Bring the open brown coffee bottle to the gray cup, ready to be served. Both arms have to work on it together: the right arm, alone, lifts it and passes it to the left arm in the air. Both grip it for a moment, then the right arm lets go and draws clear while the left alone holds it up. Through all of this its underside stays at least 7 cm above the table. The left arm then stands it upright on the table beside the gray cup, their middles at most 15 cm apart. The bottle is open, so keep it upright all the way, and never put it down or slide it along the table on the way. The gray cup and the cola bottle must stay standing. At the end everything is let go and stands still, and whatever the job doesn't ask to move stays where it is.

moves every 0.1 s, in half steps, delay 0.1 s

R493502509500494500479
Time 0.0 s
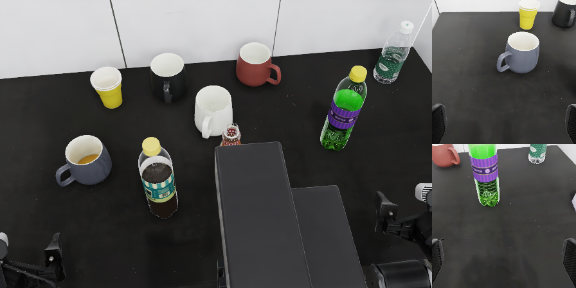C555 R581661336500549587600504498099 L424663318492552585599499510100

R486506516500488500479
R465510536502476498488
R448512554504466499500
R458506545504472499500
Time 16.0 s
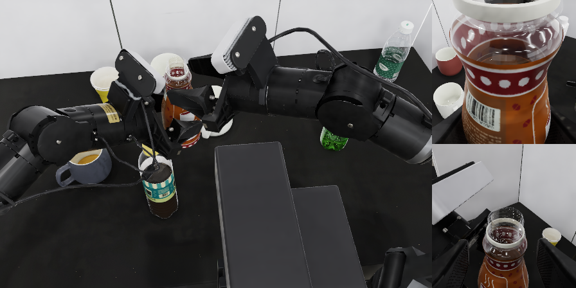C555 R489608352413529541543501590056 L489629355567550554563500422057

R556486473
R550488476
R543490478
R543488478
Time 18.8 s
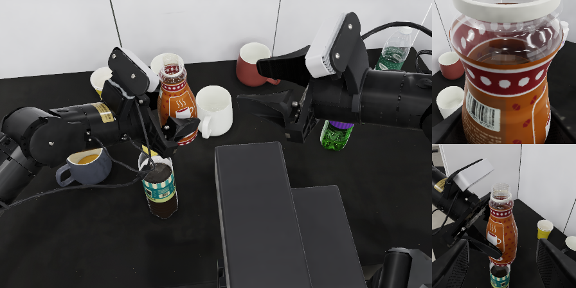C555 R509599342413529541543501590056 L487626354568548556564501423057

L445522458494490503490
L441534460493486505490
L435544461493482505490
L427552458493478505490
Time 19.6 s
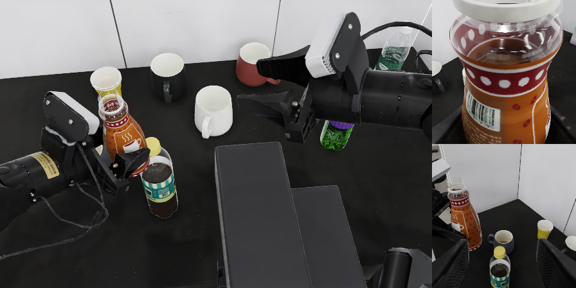C555 R509599342413529541543501590056 L468631342557547568576500435057

L454560494495480503490
L457560504498480502490
L458568512500478502490
L453582516498476502490
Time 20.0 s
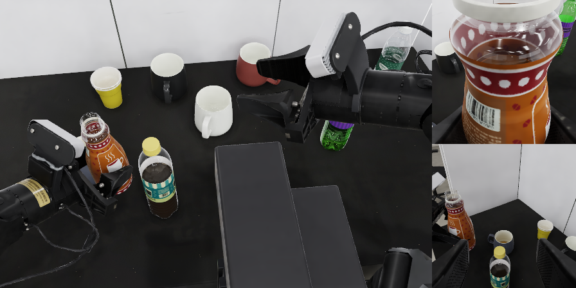C555 R509599342413529541543501590056 L460640340549548573583500444057

L464566515497482504490
L467566520497482504490
L470570524500482502490
L466584528500480502490
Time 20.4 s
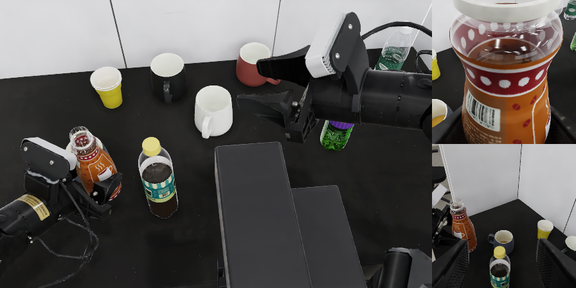C555 R509599342413529541543501590056 L454650342541547578589500454057

L473566523498484502490
L475564523498486502490
L476570527500486502490
L475586533497484504490
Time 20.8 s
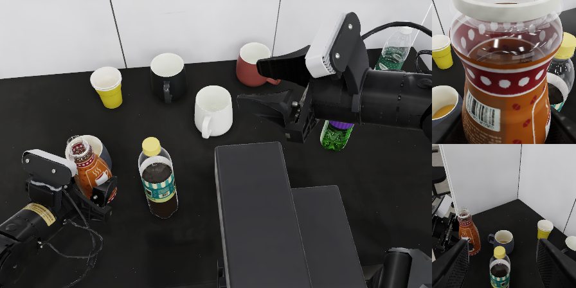C555 R509599342413529541543501590056 L450660346533547582593499462057

L482574526495488503490
L484574526495490503490
L482578530497490504490
L479590534497488504490
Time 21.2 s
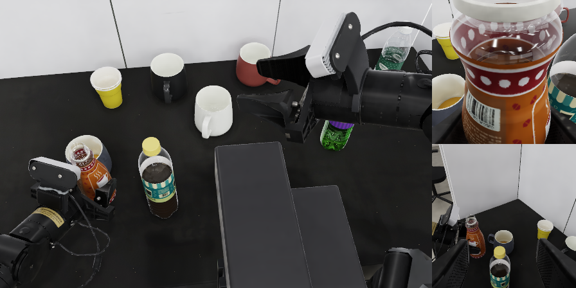C555 R509599342413529541543501590056 L447670351527547584595500469057

L485572522498492502490
L487572518498494502490
L489576519498494502490
L489582519496494501490
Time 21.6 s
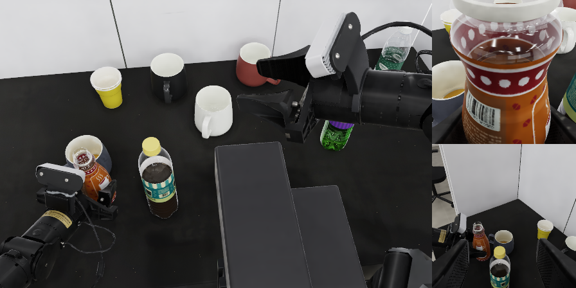C555 R509599342413529541543501590056 L444681356522547586597500475057

L492574513496496501490
L495564507
L498554502
L499548496
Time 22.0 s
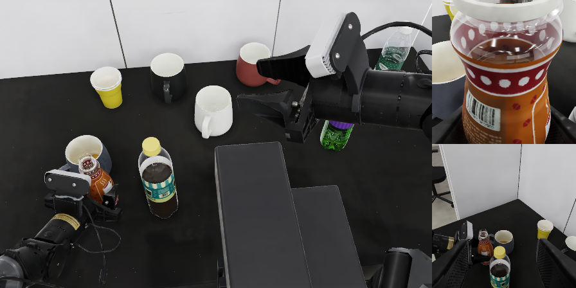C555 R509599342413529541543501590056 L443691359520548586598500478057

L499542492
L501538490
L503536490
L504536488
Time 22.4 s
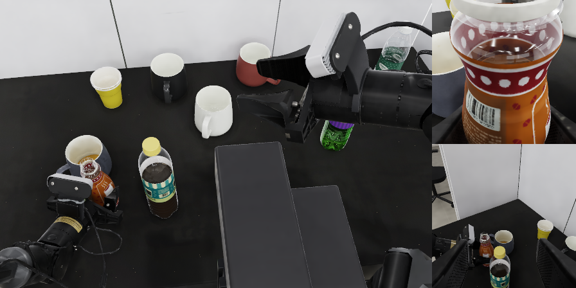C555 R509599342413529541543501590056 L442695360519547586598500478057

L502536488494502501490
L502536486494500501490
L502530486494502501490
L500524486494502501490
